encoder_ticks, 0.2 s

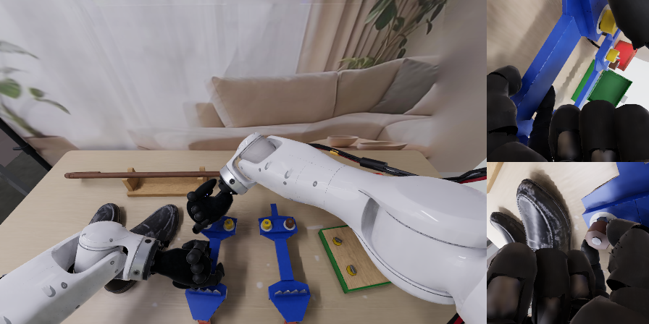R joints -23 -86 -1 -40 -116 -41 -68, 436 100 99, -6 3 -100, 34 -94 -5, 20, tips -8 -135 200, 10 -162 200, -4 -124 119, -5 -129 104, 21 -117 96. L joints 79 -44 -49 -94 135 -23 57, 330 75 72, 18 -26 -95, -8 -96 25, 28, tips -17 139 203, 4 169 193, -4 128 108, 4 136 94, 15 128 80. Camera 161 -10 622, 70 1 -72, 0 -100 -1
1785,1068,2038,1594,728,1579,1279,20,-8,-135,200,10,-162,200,-4,-124,119,-5,-129,104,21,-117,96,2948,1544,1489,975,3588,1784,2699,28,-17,139,203,4,169,193,-4,128,108,4,136,94,15,128,80

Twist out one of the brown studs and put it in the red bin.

1791,1077,2044,1577,732,1569,1284,0,-8,-135,200,10,-162,200,-4,-123,120,-5,-129,104,21,-117,96,2948,1544,1489,975,3588,1784,2699,0,-17,139,203,4,169,193,-4,128,108,4,136,94,15,128,80
